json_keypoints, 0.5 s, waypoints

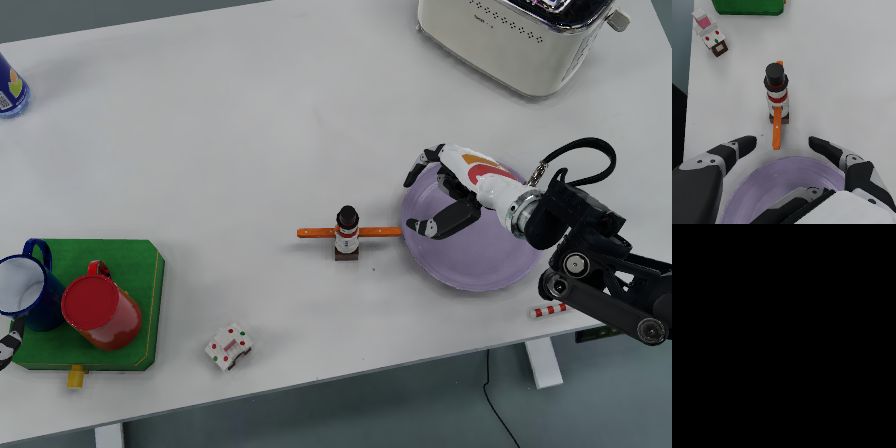R 480 -143 140, 9 71 -70, 99 -14 -2, 45, tips -7 98 205, -9 165 211, -16 119 145, -37 124 145, -55 128 144. L 420 355 176, 62 -62 -48, 73 68 7, 78, tips -16 97 185, -15 199 188, 1 134 131, 21 141 129, 39 150 128. Camera 148 9 948, 37 -7 -93, -18 -98 0
{"right": {"points": [469.4, -228.9, 223.0, 447.7, -138.8, 140.2, 511.6, -147.8, 138.8], "thumb": [-7.5, 98.2, 205.0], "index": [-8.9, 165.4, 210.5], "middle": [-16.1, 118.9, 144.6], "ring": [-36.5, 123.5, 144.8], "little": [-54.9, 128.1, 144.2]}, "left": {"points": [345.3, 429.7, 233.0, 455.8, 388.3, 179.5, 384.5, 322.1, 172.5], "thumb": [-15.9, 97.1, 184.9], "index": [-14.6, 198.7, 187.9], "middle": [1.2, 134.2, 131.1], "ring": [20.7, 141.0, 129.4], "little": [38.6, 149.8, 128.2]}}

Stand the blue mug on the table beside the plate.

{"right": {"points": [465.3, -224.6, 228.5, 443.3, -140.7, 138.2, 513.5, -152.7, 138.1], "thumb": [-7.5, 98.4, 205.0], "index": [-8.9, 165.3, 210.5], "middle": [-16.1, 119.0, 144.5]}, "left": {"points": [339.1, 423.7, 184.1, 458.4, 399.1, 132.3, 388.3, 312.5, 131.8], "thumb": [-15.9, 94.4, 184.4], "index": [-15.1, 201.5, 187.7]}}
